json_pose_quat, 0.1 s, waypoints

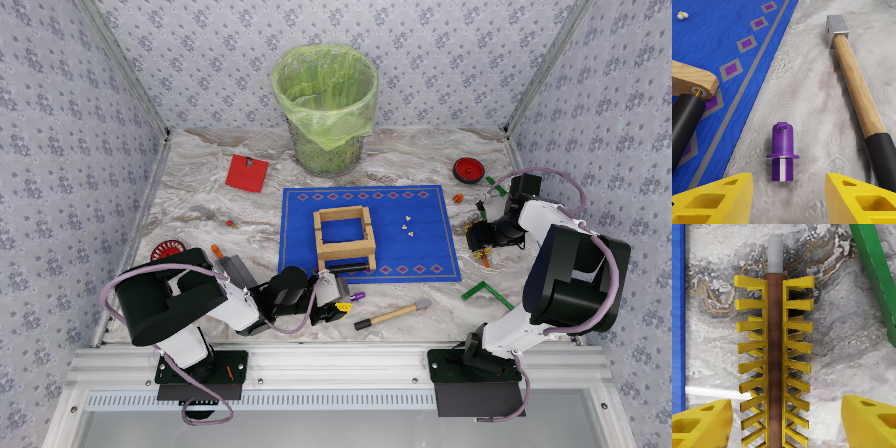R 303 -390 47, 24 1 -97, 12 -99 2, 56. L 151 -17 41, 22 -85 -47, -97 -25 0, 35. Camera -112 -2 853, 50 0 -87, 0 -100 -1
{"right": {"position": [0.303, -0.390, 0.047], "rotation": [0.004, 0.991, 0.060, 0.123], "gripper": 0.056}, "left": {"position": [0.151, -0.017, 0.041], "rotation": [0.316, 0.678, -0.524, 0.407], "gripper": 0.035}}

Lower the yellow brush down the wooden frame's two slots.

{"right": {"position": [0.307, -0.385, 0.049], "rotation": [-0.006, 0.990, 0.056, 0.131], "gripper": 0.057}, "left": {"rotation": [0.319, 0.678, -0.524, 0.405]}}
